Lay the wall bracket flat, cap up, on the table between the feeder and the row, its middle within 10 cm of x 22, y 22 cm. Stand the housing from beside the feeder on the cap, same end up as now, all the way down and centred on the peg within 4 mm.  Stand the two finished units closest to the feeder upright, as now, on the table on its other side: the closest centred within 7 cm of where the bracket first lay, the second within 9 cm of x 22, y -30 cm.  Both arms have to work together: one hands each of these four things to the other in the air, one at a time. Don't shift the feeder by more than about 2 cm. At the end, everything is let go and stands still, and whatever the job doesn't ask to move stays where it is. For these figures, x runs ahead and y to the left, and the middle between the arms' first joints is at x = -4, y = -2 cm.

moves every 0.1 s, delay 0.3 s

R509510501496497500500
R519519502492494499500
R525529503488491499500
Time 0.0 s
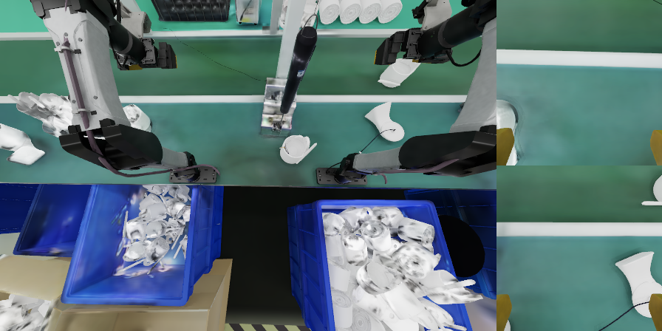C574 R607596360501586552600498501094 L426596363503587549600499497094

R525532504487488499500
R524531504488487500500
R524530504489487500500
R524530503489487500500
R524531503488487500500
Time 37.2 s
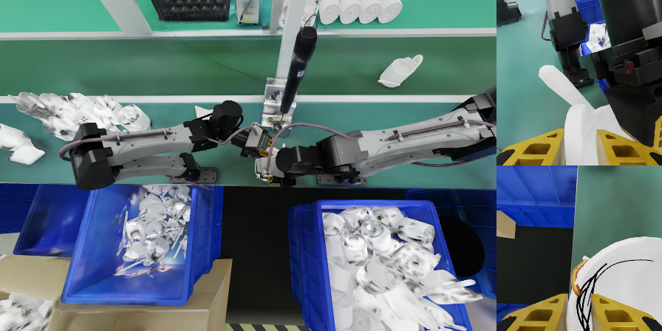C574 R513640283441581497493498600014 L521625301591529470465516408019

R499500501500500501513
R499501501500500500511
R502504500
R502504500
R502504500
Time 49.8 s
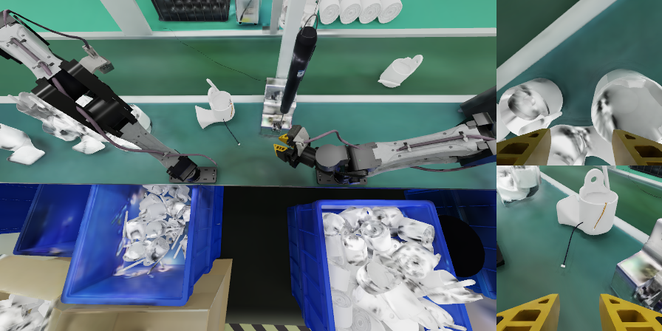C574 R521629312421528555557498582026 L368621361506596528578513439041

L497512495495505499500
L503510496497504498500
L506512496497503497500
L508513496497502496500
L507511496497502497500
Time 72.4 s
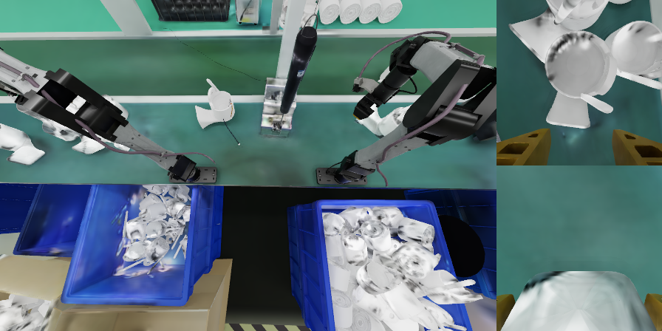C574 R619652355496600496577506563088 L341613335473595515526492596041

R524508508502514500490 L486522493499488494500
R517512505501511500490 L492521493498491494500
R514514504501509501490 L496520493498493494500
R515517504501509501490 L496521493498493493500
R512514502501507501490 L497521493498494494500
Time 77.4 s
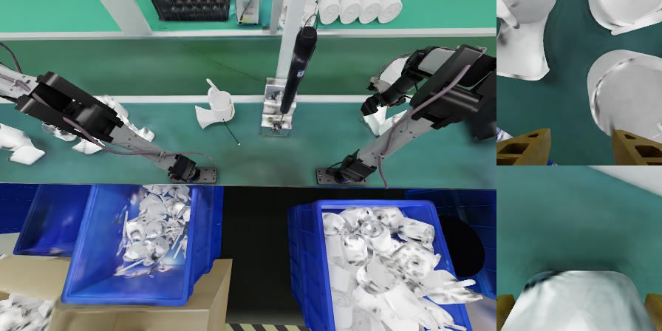C574 R638664362497600500594502534088 L342629333491598517582498557041

L503502505501506499500
L503502505501504499500
L502502505501503499500
L502502504501503499500
L502502503
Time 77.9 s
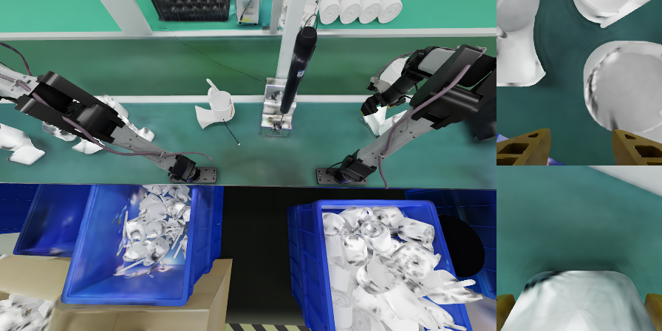C574 R638664362497600500594502534088 L344629333493598518589498546041

L502502503
L501502502
hold
hold
hold
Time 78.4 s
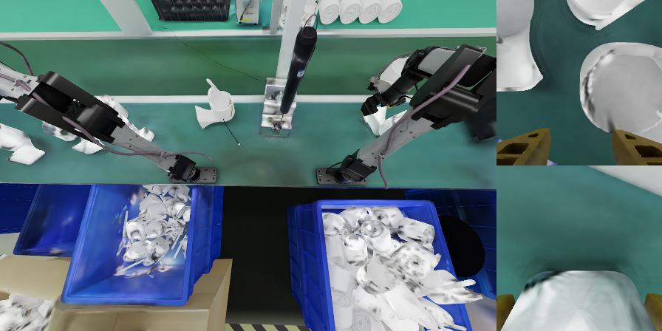C574 R638664362497600500594502534088 L344629335494598519590497543041

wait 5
R499501500500499500514 L500510501
R499501500500499500506 L501518503
R499501500500500500505 L503524504
R500498502 L505523505500501500500
R502487512 L503517504
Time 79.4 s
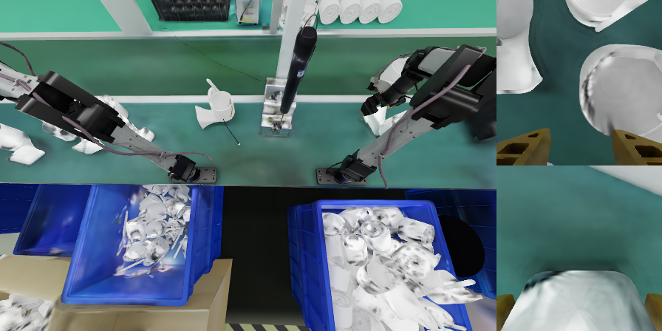C574 R638665362497600500594502534091 L344631335494598520590497543041

R503477522 L502512503
R503468528 L500507502
R499465529503499499500 L500508502
R488468522502496499500 L500513503501498502500
R480471517501493499500 L499517504
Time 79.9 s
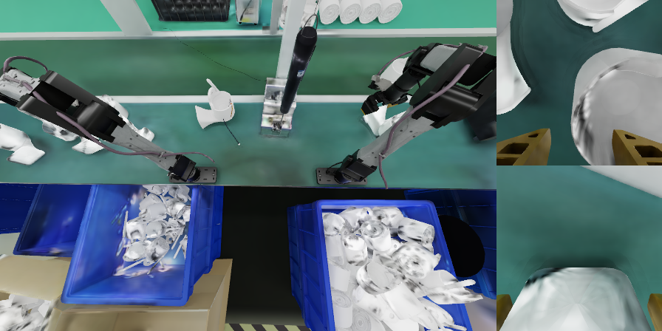C574 R638662364497600499594503533093 L345641337495598519591497541041

R471477507500489499500 L502511502
R468478501501487498500 L502503500
R467477494502485498500 L500498500
R465478486502484498500 L500497500
R465482482501483498500 L499497500
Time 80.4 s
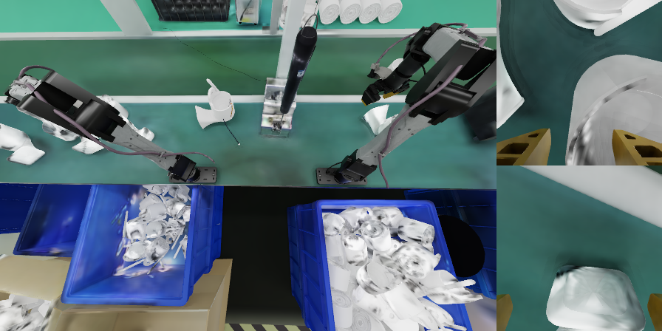C574 R632653368496600497592505540093 L345647338494598520591497541041

R465485480500482498500 L499497500
R465487479500482498500 L500497500
R466488479501481498500 L500497500
R467488478501481497500 L500497500500500501460
R467489478501481497500 L499497500500500501460
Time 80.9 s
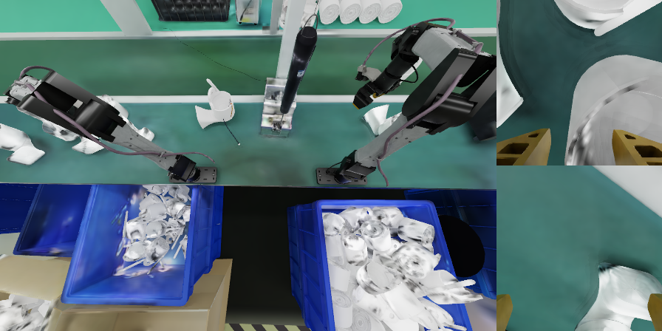C574 R618649362497600497583505556093 L345648338494598520591497542041

R469490478502481497500 L499498500500500501482
R470491478502481498500 L499498500500500501483
R471491478503482498500 L495486503500500501482
R470491479503481498500 L490474505
R470491478503481498500 L494462508500501502490
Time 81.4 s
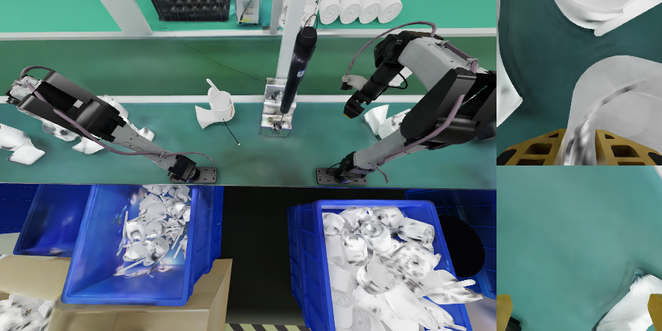C574 R604646353498600497569503573093 L345648338494598520591497542018

R470492478504482499500 L497461510501502502490
R471492478504482499500 L514473509499504499490
R471492478505482499500 L525479509498506499490
R471493479505482500500 L532481509499507499490
R472493479505482501500 L538479506499507500490
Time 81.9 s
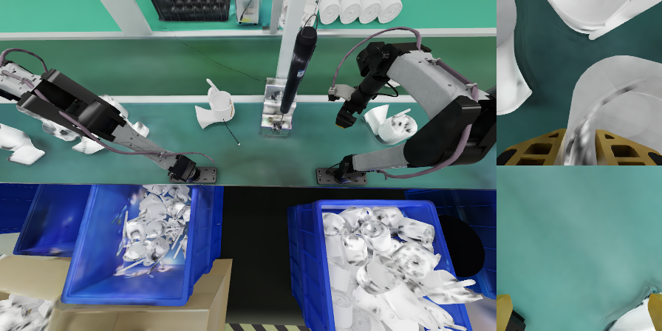C574 R591644345499600501550500587093 L346637339495598519591497541018

R481494485503488500500 L528486501499504499490
R480494484503488501500 L528492500498504498490
R477495482503487502500 L532496499497505497490
R482495485503489502500 L527497499497504498490
R480494484503489502500 L530493499498505499490
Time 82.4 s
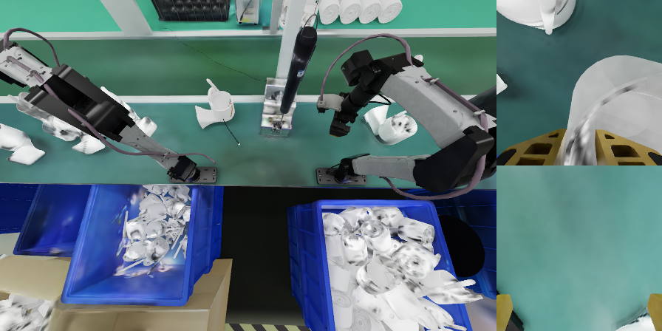C574 R580642338497600507529495595093 L359630343498598518595496532018

R476495481502487503500 L533493497498505499490
R481496484502490502500 L527496497498504498490
R481495483501490503500 L529495498498505498490
R478494480501487503500 L533496497497506498490
R482494483501490503500 L527497498498505498490
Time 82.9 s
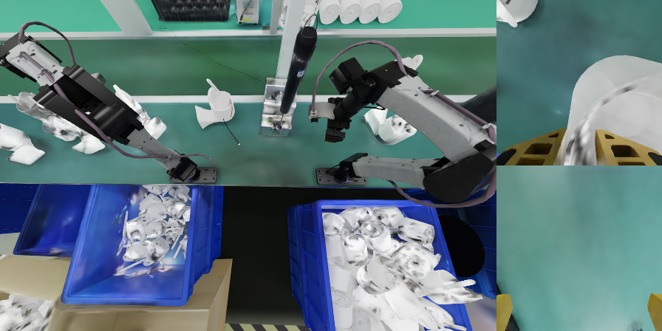C574 R571641332493599510512491599093 L372628344501599515597495524018

R481494482500489503500 L529496497498505499490
R478493479500487503500 L533496497498505499490
R482494482500489503500 L527498498498504499490
R480491482500489503500 L529496498499505499490
R477489481500487503500 L532497498499506499490
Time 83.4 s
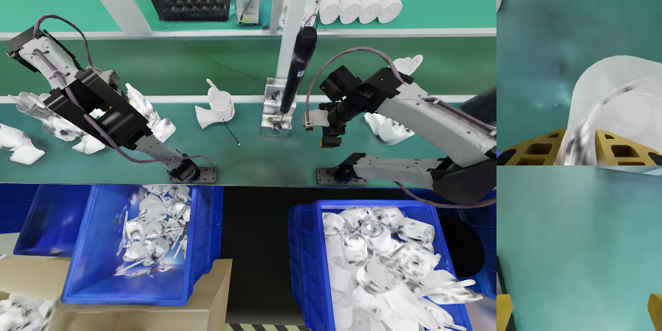C574 R563640325490599509496490599093 L384626345503599514599495516018

R471486478500483503500 L540497499499508499490
R468483480500483504500 L542496498500508499490
R467482481499483503500 L541496497500508499490
R467482481499483503500 L541497497500509499490
R466482481499482502500 L541498498500509499490
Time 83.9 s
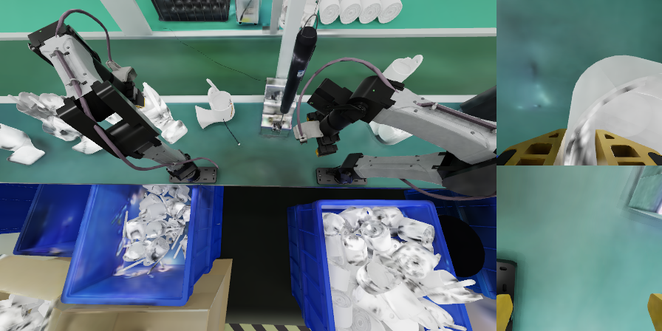C574 R554639317487599506476491597093 L399624346503599514600496504018

R465482482499482502500 L541499497500509498490
R464483483499482501500 L541501495499509498490
R464483484499481501500 L541502494499510498490
R464483485500481501500 L541503493498510498490
R464483486500480501500 L541503492498510498490
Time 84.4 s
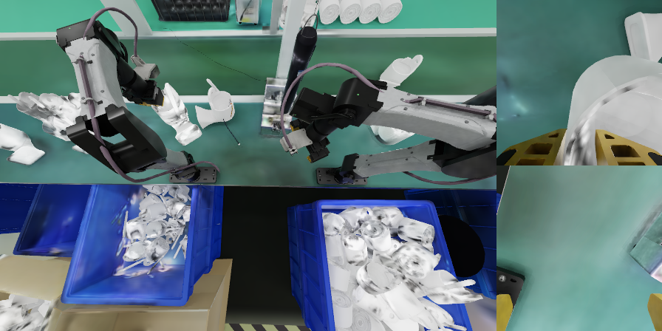C574 R542635309486599501454493588093 L418621347505598517599497487018

R463484486501480501500 L540504491497510498490
R463484487501480501500 L540505490497511498490
R463484487501480501500 L539506489496511498490
R463484488501480502500 L539507488496511498490
R463485488501480502500 L539507488496511499490
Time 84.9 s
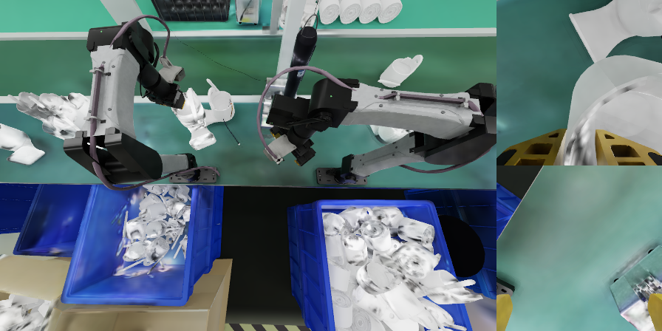C574 R527632303488599498435494576093 L437621345510598517594496467018

R463485488501479502500 L539508488496511499490
R463486488502479503500 L539508489497510500490
R462486487502479503500 L538508489497510500490
R463487486502478503500 L538509489497509501490
R462488487502478503500 L537511489497509502490
